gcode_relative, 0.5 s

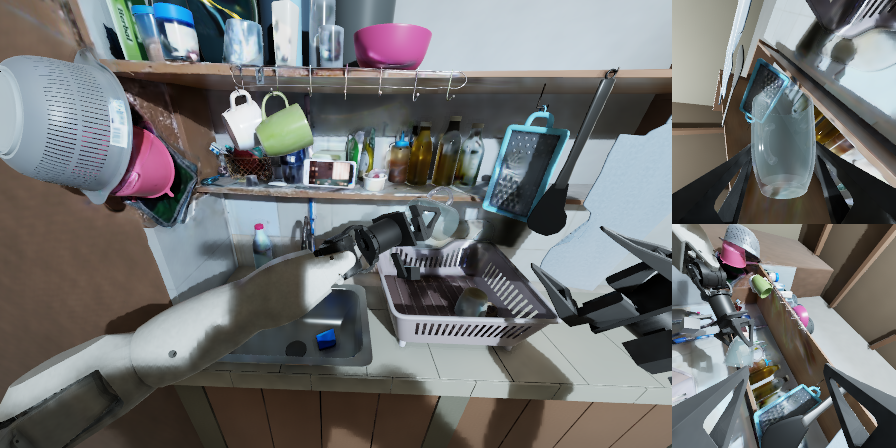R 425 -267 563, 51 69 51, -27 -44 86, 89. L 604 -123 537, 53 -83 15, 77 40 -51, 70. Base. Camera 145 59 742, 90 0 -44, 1 -100 1

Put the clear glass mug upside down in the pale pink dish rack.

T2 G91 G1 X31.1 Y-23.7 Z-62.8 A17.1 B3.7 C3.6 S29.5
